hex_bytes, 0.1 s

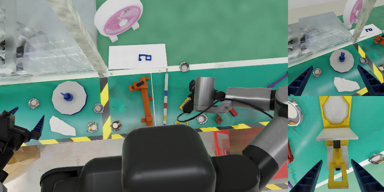R 265 1089 214, 20 95 23, -76 1 65, 65. L -424 896 85, 24 56 79, 96 0 -29, 101. Camera 1147, 0 99 17, 100 0 0

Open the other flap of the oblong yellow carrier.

8008077F97E88CA7FD596800800800800800800000
